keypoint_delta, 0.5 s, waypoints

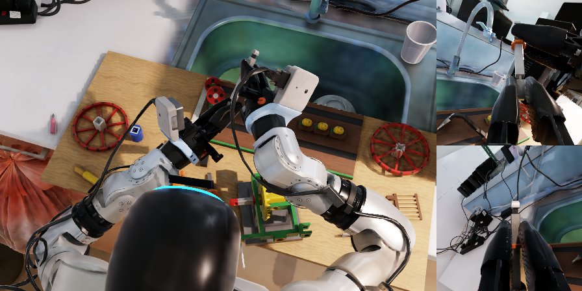R 50 592 453, -20 7 98, 77 63 11, 9. L 20 638 414, 75 -23 62, 48 -45 -75, 9. Camera 860, 0 88 47, 100 0 0

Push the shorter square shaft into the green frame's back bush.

R501501495491492500508506502 L500500500496505507504497494
